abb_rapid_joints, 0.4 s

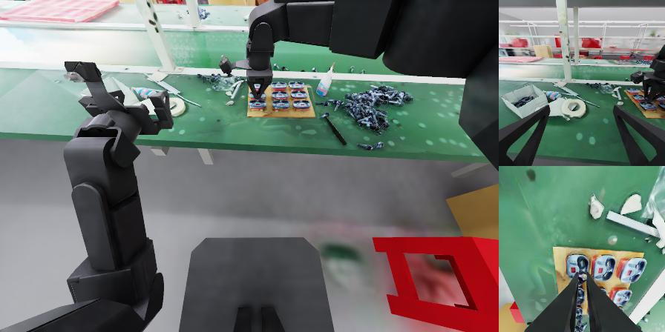R joints -89 3 106 -44 -86 51 70, 668 1 47, 1 1 -100, 100 5 1, 12. L joints 3 -11 9 130 14 0 -48, 530 264 142, 100 -1 -8, -1 -100 0, 99. Torso joints 160. Base. Camera 217 27 368, 50 0 -87, 0 -100 0
T_ROB_R: MoveAbsJ [-89.4,3.1,106.4,-44.5,-85.8,50.7,69.7], vmax, fine, tool0;
T_ROB_R: g_MoveTo 11.6;
T_ROB_L: MoveAbsJ [3.2,-10.8,8.5,129.8,14.1,0.3,-48.5], vmax, fine, tool0;
T_ROB_L: g_MoveTo 99.3;
Set_torso [160.0];
Set_base [0.0,0.0,0.0];

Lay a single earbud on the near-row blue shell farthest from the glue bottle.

T_ROB_R: MoveAbsJ [-89.3,2.9,106.4,-44.0,-85.6,50.7,69.5], vmax, fine, tool0;
T_ROB_R: g_MoveTo 6.0;
T_ROB_L: g_MoveTo 98.4;
